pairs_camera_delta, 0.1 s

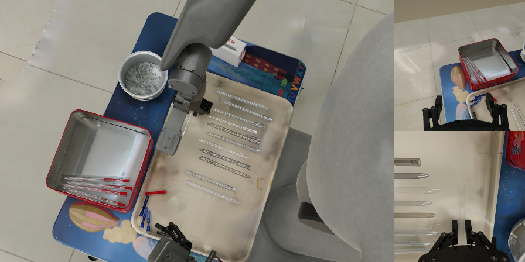R -11 -49 1133, 0 27 96, -94 -32 9, 12. L -79 205 850, -72 -26 65, 52 -82 24, 70. Camera 1107, 0 -26 -96

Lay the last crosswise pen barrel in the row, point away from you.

R: position x=+1 y=-1 z=+1 rotation rx=+0.1 ry=+0.0 rz=-0.1 grip=-1
